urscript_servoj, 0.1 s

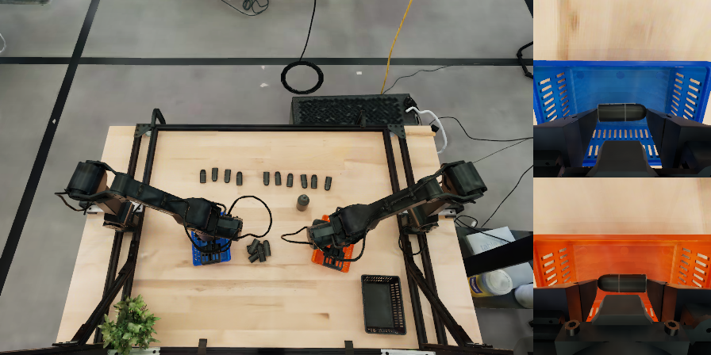R joints 15 96 53 -47 0 33, -68 -200 37, 0 0 -100, -95 30 0, 51. L joints -8 99 59 -50 -1 -19, -55 181 44, 1 1 -100, 99 16 1, 51. Camera -292 8 1031, 41 0 -91, 0 -100 0
servoj([0.2621, 1.6696, 0.9255, -0.8132, -0.0053, 0.5716]) # right
rq_move(92) # right
servoj([-0.1480, 1.7337, 1.0312, -0.8802, -0.0103, -0.3362]) # left
rq_move(92) # left

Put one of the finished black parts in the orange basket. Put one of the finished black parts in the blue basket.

servoj([0.2608, 1.6865, 0.9074, -0.7781, -0.0072, 0.5778]) # right
rq_move(221) # right
servoj([-0.1462, 1.7574, 1.0079, -0.8364, -0.0062, -0.3306]) # left
rq_move(221) # left
